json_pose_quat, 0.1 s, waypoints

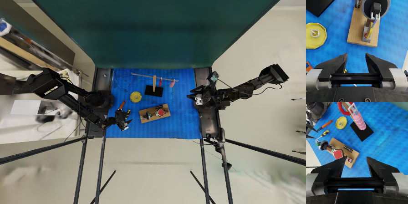R 7 -233 269, 23 68 -69, 69 -62 -37, 49. L -142 185 107, 26 -63 -73, -90 -42 5, 37. Camera -158 7 802, 20 0 -98, 1 -100 0
{"right": {"position": [0.007, -0.233, 0.269], "rotation": [0.305, -0.866, -0.312, -0.245], "gripper": 0.049}, "left": {"position": [-0.142, 0.185, 0.107], "rotation": [0.216, 0.790, -0.491, 0.297], "gripper": 0.037}}

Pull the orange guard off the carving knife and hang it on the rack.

{"right": {"position": [0.006, -0.232, 0.270], "rotation": [0.306, -0.866, -0.311, -0.246], "gripper": 0.050}, "left": {"position": [-0.106, 0.234, 0.087], "rotation": [0.135, 0.879, -0.405, 0.215], "gripper": 0.039}}
